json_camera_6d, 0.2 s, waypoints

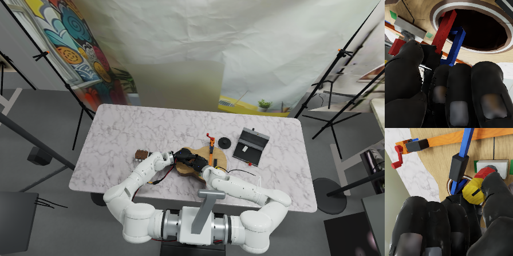R 55 244 1320, -1 50 87, 54 73 -41, 24, tips 19 -135 208, 31 -154 192, 12 -122 113, 25 -126 115, 25 -115 98. L 12 228 1362, 64 74 20, 64 -66 40, 15, tips -8 153 187, 1 165 190, -9 130 109, -4 126 98, 9 126 85. Camera 1416, 0 -50 -87
{"right": {"position": [0.055, 0.244, 1.320], "rotation": [0.841, -0.464, 0.278, 0.541, 0.735, -0.410], "gripper": 0.024, "thumb": [0.019, -0.135, 0.208], "index": [0.031, -0.154, 0.192], "middle": [0.012, -0.122, 0.113], "ring": [0.025, -0.126, 0.115], "little": [0.025, -0.115, 0.098]}, "left": {"position": [0.012, 0.228, 1.362], "rotation": [-0.423, 0.128, 0.897, 0.640, -0.659, 0.395], "gripper": 0.015, "thumb": [-0.008, 0.153, 0.187], "index": [0.001, 0.165, 0.190], "middle": [-0.009, 0.130, 0.109], "ring": [-0.004, 0.126, 0.098], "little": [0.009, 0.126, 0.085]}}

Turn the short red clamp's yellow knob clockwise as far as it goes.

{"right": {"position": [0.055, 0.246, 1.321], "rotation": [0.918, -0.336, 0.208, 0.395, 0.798, -0.455], "gripper": 0.000, "thumb": [0.018, -0.135, 0.208], "index": [0.031, -0.155, 0.192], "middle": [0.012, -0.122, 0.113], "ring": [0.025, -0.126, 0.115], "little": [0.025, -0.115, 0.098]}, "left": {"position": [0.011, 0.229, 1.364], "rotation": [-0.426, 0.129, 0.896, 0.640, -0.657, 0.399], "gripper": 0.000, "thumb": [-0.009, 0.154, 0.187], "index": [0.001, 0.165, 0.190], "middle": [-0.009, 0.130, 0.109], "ring": [-0.004, 0.126, 0.098], "little": [0.009, 0.126, 0.085]}}
